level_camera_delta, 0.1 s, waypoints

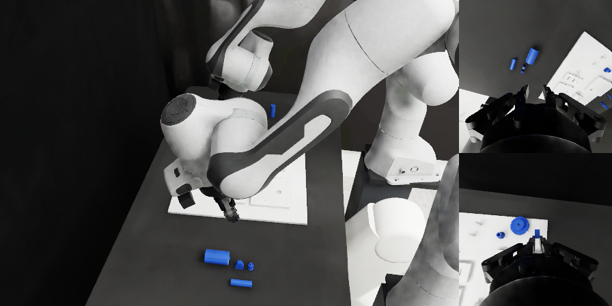R -50 808 1134, -44 90 0, 0 0 100, 11. L 3 704 644, 27 95 18, -32 -9 94, 34. Camera 880, 0 64 77, 100 0 0

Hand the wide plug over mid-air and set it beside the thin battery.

R514460469500489501489 L483482535507484487501
